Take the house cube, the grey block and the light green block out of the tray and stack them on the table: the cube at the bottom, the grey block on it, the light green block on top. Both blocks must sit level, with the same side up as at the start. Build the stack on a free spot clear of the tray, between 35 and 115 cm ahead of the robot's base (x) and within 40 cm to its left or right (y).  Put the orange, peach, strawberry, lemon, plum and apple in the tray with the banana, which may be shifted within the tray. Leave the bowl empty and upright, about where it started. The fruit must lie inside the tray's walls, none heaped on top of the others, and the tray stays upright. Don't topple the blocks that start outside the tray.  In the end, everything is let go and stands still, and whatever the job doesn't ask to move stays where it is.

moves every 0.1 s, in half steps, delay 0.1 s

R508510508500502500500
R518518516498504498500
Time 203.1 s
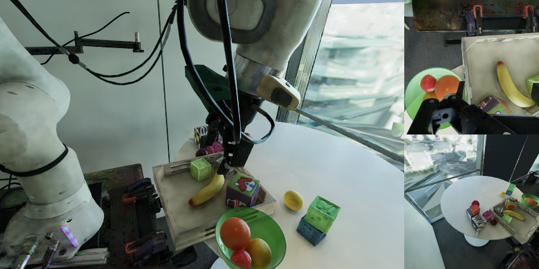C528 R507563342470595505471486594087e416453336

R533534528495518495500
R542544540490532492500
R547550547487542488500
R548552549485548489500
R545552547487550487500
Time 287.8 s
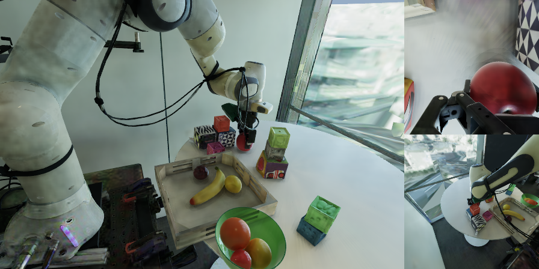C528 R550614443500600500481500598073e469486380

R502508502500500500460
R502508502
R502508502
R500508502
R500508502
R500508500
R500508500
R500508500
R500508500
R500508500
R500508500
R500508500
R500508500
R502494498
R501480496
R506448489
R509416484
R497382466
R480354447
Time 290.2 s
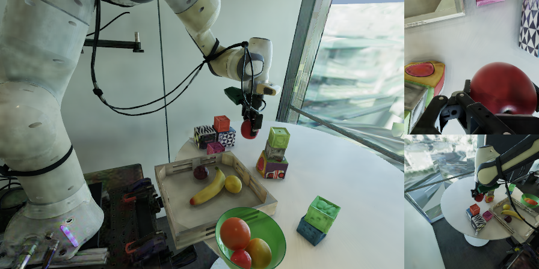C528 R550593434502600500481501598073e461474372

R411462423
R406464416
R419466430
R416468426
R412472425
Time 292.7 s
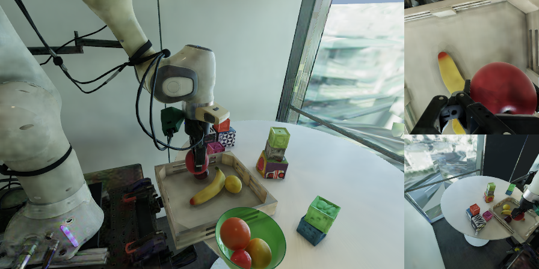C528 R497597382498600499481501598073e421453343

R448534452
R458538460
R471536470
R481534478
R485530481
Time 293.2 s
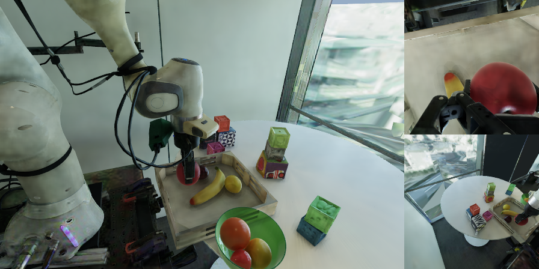C528 R490604377500600500481500598073e420453343

R488520484
R491516486
R491514486
R493514487
R491510488
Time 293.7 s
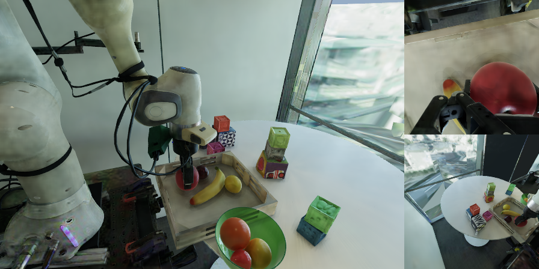C528 R489609376500600500481500598073e426453345

R491510488
R493506487
R493504489
R493504489
R493502489
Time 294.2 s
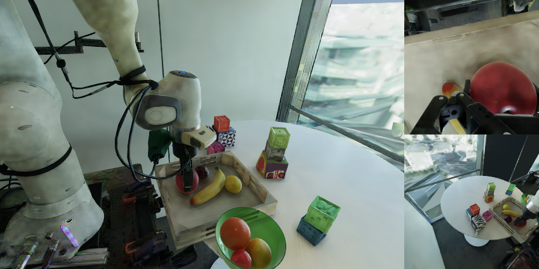C528 R489612376500600500481500598073e429454347

R493500489
R493498489
R493496489
R494496491500502500514
R494496491500502500514
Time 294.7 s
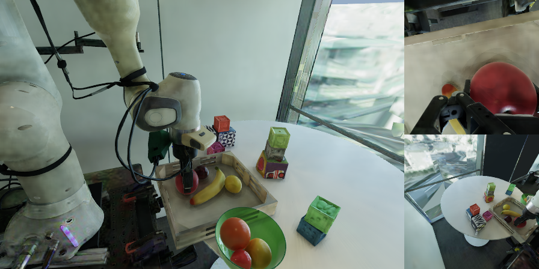C528 R489612375500600500481500598073e430454347

R494496493500500500514
R493494495500500500509
R493494497
R496494499
R496494501
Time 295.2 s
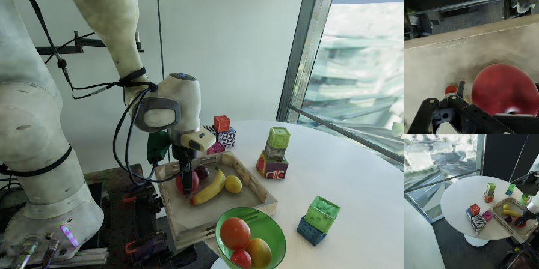C528 R489613374500600500482500598087e429454347

R498496500
hold
hold
hold
hold
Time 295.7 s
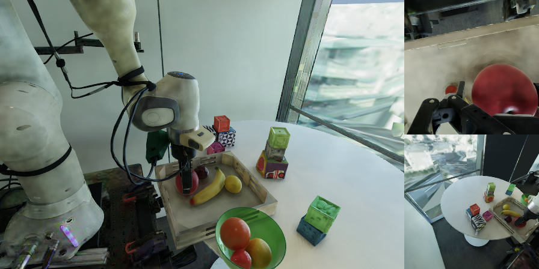C528 R488612374500600500482500598087e428454346

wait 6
R498486502
R495474505
R497444507
R500418508
R517402492500502502500
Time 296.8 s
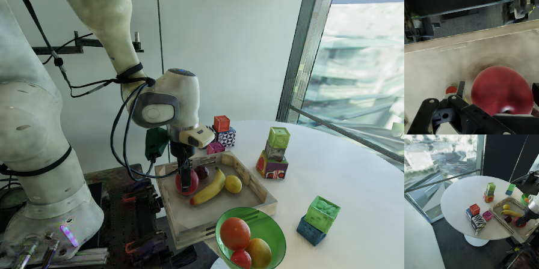C528 R487610374498600499481500598087e425453345

R532396477499502504500
R547414455497502507500
R558434440498500509500
R561454433498500511500
R562474429497500513500
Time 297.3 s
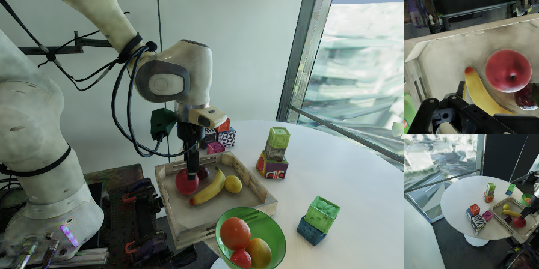C528 R492594369495600497482502598087e410453337

R564486428497498513500
R568494428495498515500
R553504451497498513500
R556510449497498513500
R560514446495498513500
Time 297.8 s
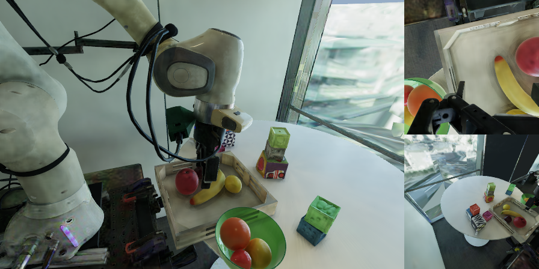C528 R502588355488599496483502598087e415453337

R567514434495498515500
R556514449496498511500
R559516444495498513500
R560518440495496513500
R567516432495496515500
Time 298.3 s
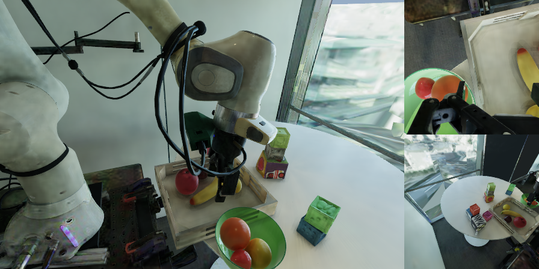C528 R510588344482598493483504598087e425453339

R571520425495498515500
R570522427495498513500
R564524437495498513500
R550524458496496509500
R544524468496496509500
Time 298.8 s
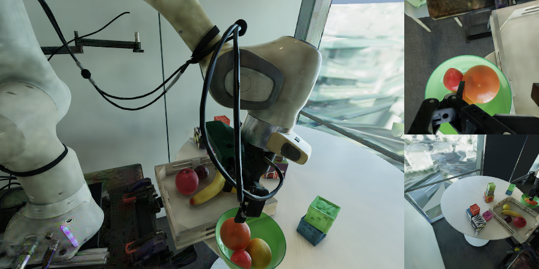C528 R518588332476597491483504598087e436455340

R537524473497496507500
R535522474497498505500
R531522475
R528522477
R523518485
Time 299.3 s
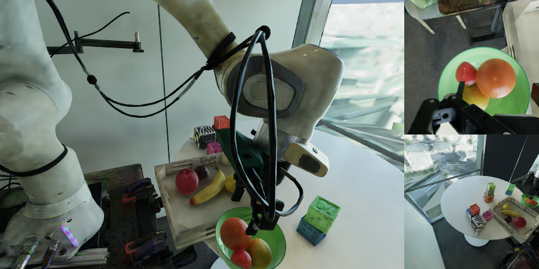C528 R523590325473596490482506598087e443457341

R522520487
R520524489499496504500
R520526487
R520528487
R519526492
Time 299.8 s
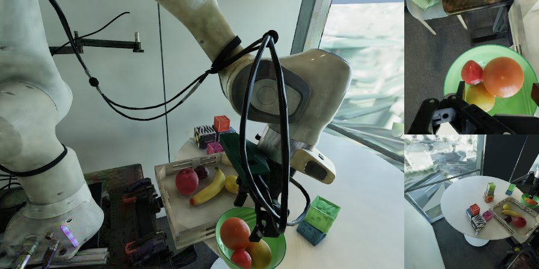C528 R524591323472595489482506598087e445458341

R517522494
R516518498
R516516500
R515514501
R511512504
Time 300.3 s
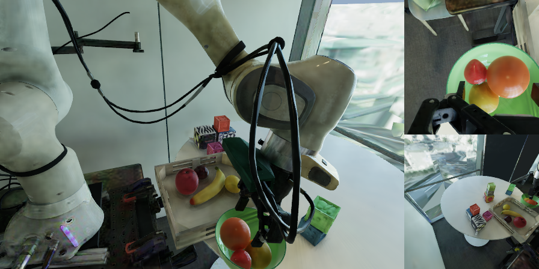C528 R525593321471595488481506598087e448459341

R507508505
R506504507
R504500507
R501498506
hold
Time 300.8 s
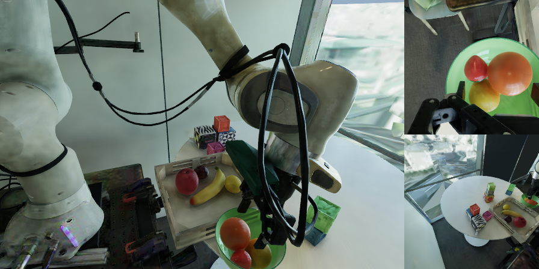C528 R526595322471595488480506598087e450460342

hold
R496498501
R496498501
R496498501
R496498501
R496498501
R496498501
R496498501
R496498501
R496498501
R496498501
R496498501
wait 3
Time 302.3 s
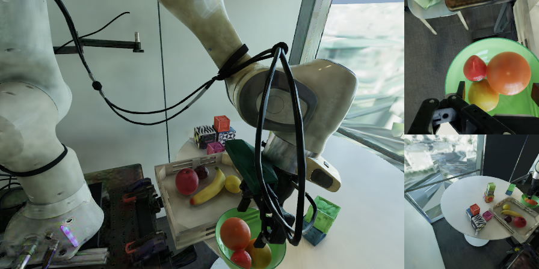C528 R526595322471595489481506598087e449460342

hold
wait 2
R500502502498514492500
R497504503497526486500
R493506506498538480500
R490504508497544478500
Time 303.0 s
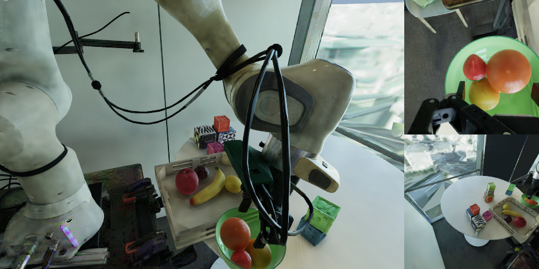C528 R526595322474596490486507599087e448459342

R488502511497548478500
R488502511499548478500
R488502513500548480500
R488504513502550479500
R488504513502550479500
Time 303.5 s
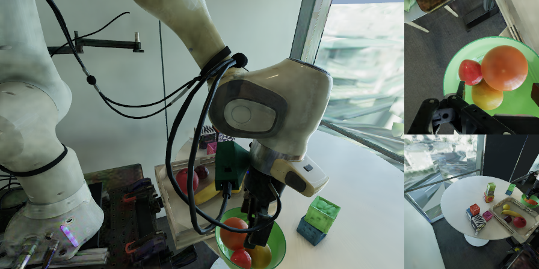C528 R526597323486599494514508599087e443457340

R490506512503550479500
R490506510504550481500
R490506510506550482500
R492504508506536489500
R493504506503522493500
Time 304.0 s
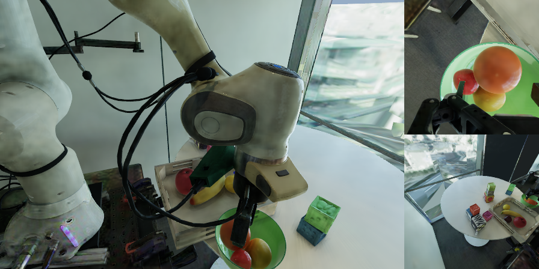C528 R524599325498600499542502591087e438456339

R497512503502512498500
R498520502500508498500
R500530502500508500500
R502536500
R504536499
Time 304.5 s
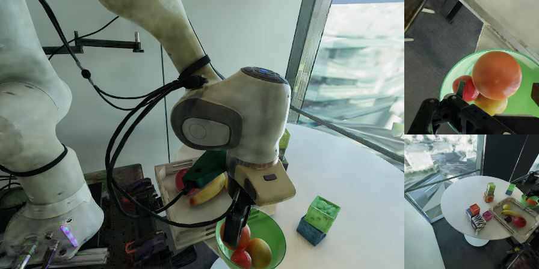C528 R523600326501600501548499588087e438456339

R506534499
R506534501
R505532503
R505528503
R503528503
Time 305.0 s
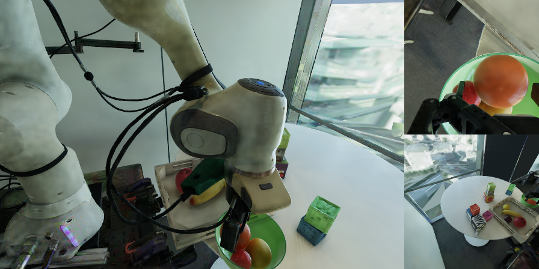C528 R523604325501600500550499587087e441457339

R503526503
R504522501
R504518501
R506514501
R507512503
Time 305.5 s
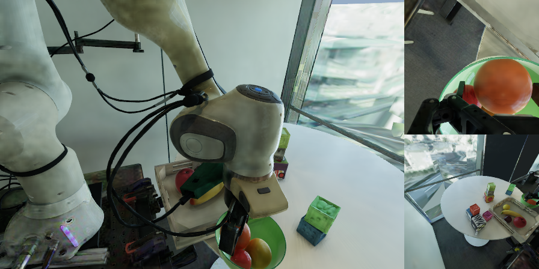C528 R522607325501600500550499587087e443457340

R507510503500498502460
R507510503500498502460
R506510501498498502460
R508508498498500502460
R507508494498500502460
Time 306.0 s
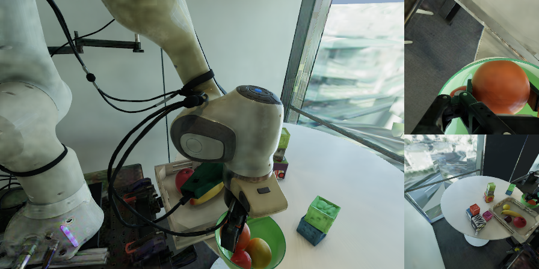C528 R522607326501600501549499587067e443457340

R505508495498500502460
R505508495498500502460
R505508495
R505508495
R505508495
R505508495
R505508495
R505508495
R505508495
R505508495
R505508495
R505508495
R505508495
R505508495
R502492498
R498476502
R494442510498502502490
R491408516498504502490
R480382529500522500490
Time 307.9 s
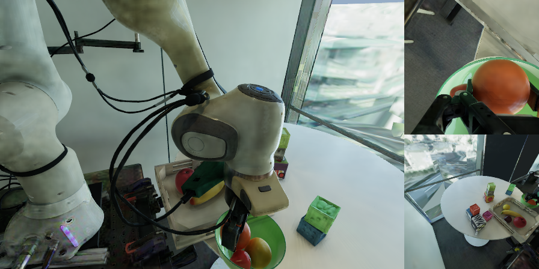C528 R522606327500600500548500588067e441457340

R467368538500536500490
R441388548500548500490
R420414555500552500490
R422446544500540498490
R415476539500540498490
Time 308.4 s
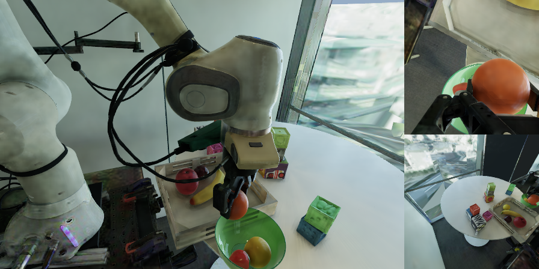C528 R519589335500600501566500575067e424453337

R408496537498544500490
R420502528498540500490
R422516526496542499490
R427530522495546497490
R440528515497540497490
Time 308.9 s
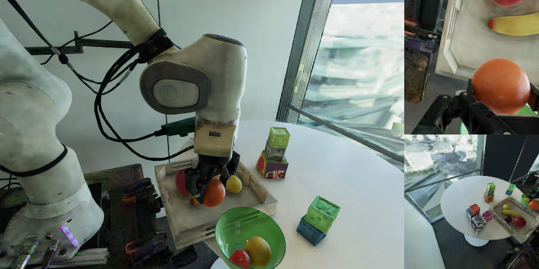C528 R507590342498600502581500559067e414453336

R449546509497540497490
R460552503497542497490
R467552499498540498490
R478556495498532498490
R488552492498524500490
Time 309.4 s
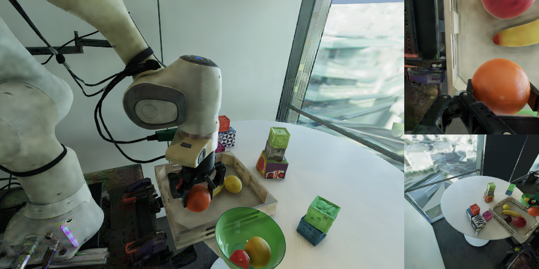C528 R498600345500600501593500537067e415453338

R493546489500518500490
R496540491500514500490
R496526493500512500490
R496520493498508500490
R498516492498508500490
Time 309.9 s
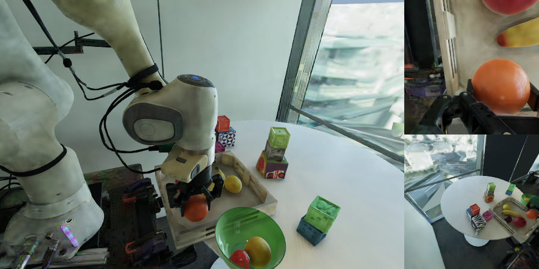C528 R497608345500600501596500530067e425453340

R500516492500506500490
R503514493
R501512494
R501510496
R503506495
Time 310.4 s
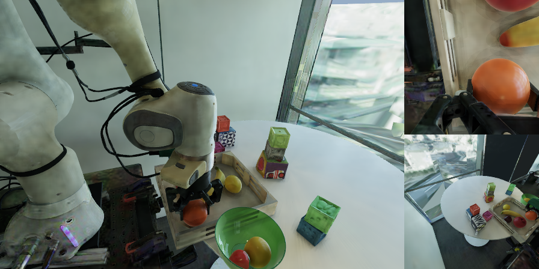C528 R497611344500600500596500528067e429454340

R503504495
R503502497
R503504497
R503504497
R503504497
R503504497500500500516
R503504497500500500516
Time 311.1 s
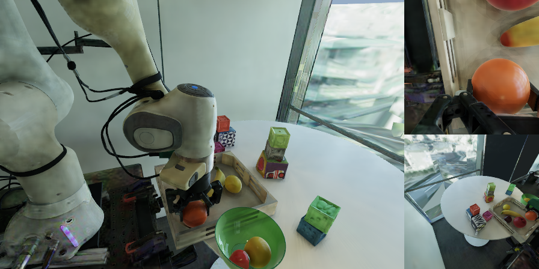C528 R497612344500600500596500527067e430454341

R503504497500500500516
R503502497500500500510
R503500497
R503498497
R502496498
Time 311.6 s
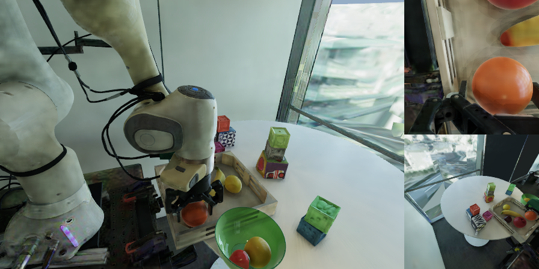C528 R497612344500600500596500527082e431454341

hold
hold
hold
hold
hold
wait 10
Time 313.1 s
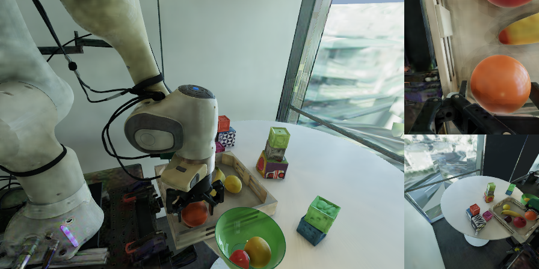C528 R498612343500600501596500527082e431454341

hold
hold
hold
R496486501
R494470499
R498442498499492496500
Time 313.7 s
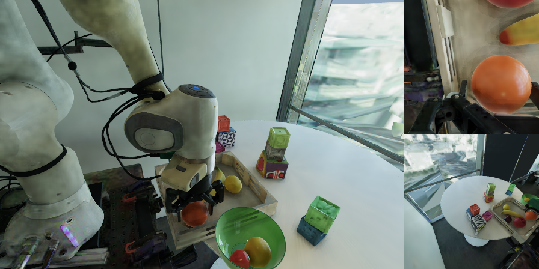C528 R497612343499600501596501527082e429454340

R501420496501484494500
R508414490502470489500
R513416483503460485500
R520428477502452483500
R525440474500448484500
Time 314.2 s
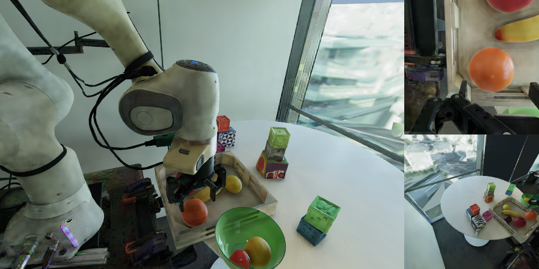C528 R499600343502600502592497539082e416453337

R532454470500446484500
R540466467498446484500
R547476463497444484500
R555484461497444484500
R565490459494446483495
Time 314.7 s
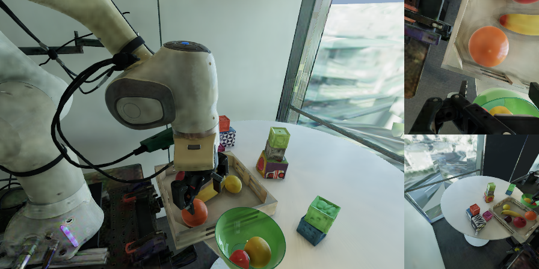C528 R504591337511599506571488570082e406454332

R569496458494446481495
R572504455492446481494
R574510453490446482500
R575516451488448482500
R577518450487450480500
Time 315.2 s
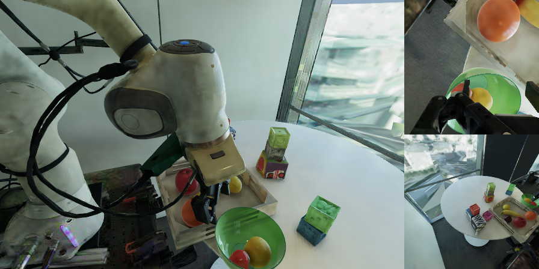C528 R513589331520597511540482590075e409454327

R562516458489464486500
R558518458487470488500
R555516461487476488500
R555516463487478488500
R551514462485482489500
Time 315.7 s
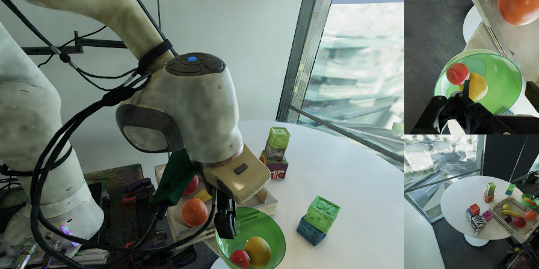C528 R519591328525596515518481597075e417454325

R545510463486488491500
R542510466486492493500
R538510467489496494500
R538512467489496494500
R540512467489498494500
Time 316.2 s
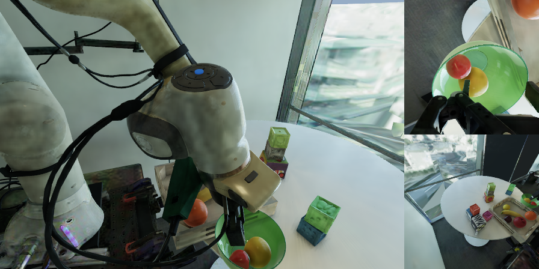C528 R523594326526595517507481598075e423455325

R539510465486498493500
R537504465486500493500
R533500464485502495500
R529496465487502495500
R529492465487502495500
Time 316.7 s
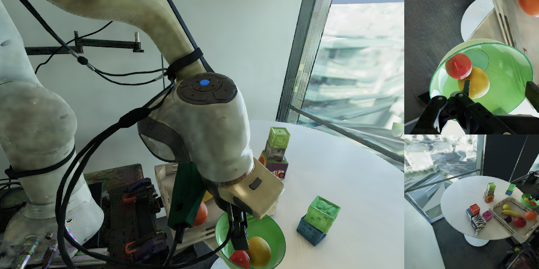C528 R525597326526595517505481598075e428455327

R528492467489502494500
R528492467489504494500
R523494472489504496500
R515498482491502498500
R506500490
